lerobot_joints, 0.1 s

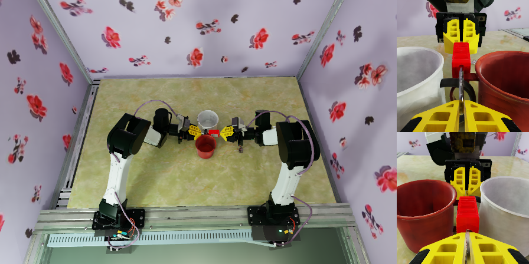R joints 5 111 44 23 -76 -46, 338 -124 76, 12 98 -16, 99 -11 6, 3. L joints -24 134 62 60 75 14, 352 -17 59, -14 -99 -6, -99 15 -4, 4. Camera -162 -8 947, 51 -1 -86, -2 -100 0
{"right_j1.pos": 4.7, "right_j2.pos": 110.7, "right_j3.pos": 43.8, "right_j4.pos": 23.5, "right_j5.pos": -75.9, "right_j6.pos": -46.4, "right_grip.pos": 3, "left_j1.pos": -24.2, "left_j2.pos": 133.7, "left_j3.pos": 61.6, "left_j4.pos": 59.9, "left_j5.pos": 75.3, "left_j6.pos": 14.4, "left_grip.pos": 4}

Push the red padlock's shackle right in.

{"right_j1.pos": 2.1, "right_j2.pos": 109.7, "right_j3.pos": 44.2, "right_j4.pos": 15.3, "right_j5.pos": -78.2, "right_j6.pos": -52.2, "right_grip.pos": 0, "left_j1.pos": -24.3, "left_j2.pos": 133.8, "left_j3.pos": 62.2, "left_j4.pos": 59.3, "left_j5.pos": 75.2, "left_j6.pos": 14.6, "left_grip.pos": 0}
